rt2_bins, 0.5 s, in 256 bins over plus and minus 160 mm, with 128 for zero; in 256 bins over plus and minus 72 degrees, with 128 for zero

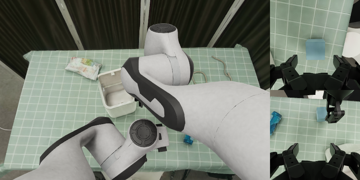R 438 -71 185, -32 2 -95, -8 100 4, 69. L 297 -33 91, 3 0 -100, -99 -17 -3, 78. Camera 206 -19 874, 39 2 -92, 4 -100 -1

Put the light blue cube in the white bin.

0 114 36 80 124 153 102 37 128 128 105 128 128 129 141
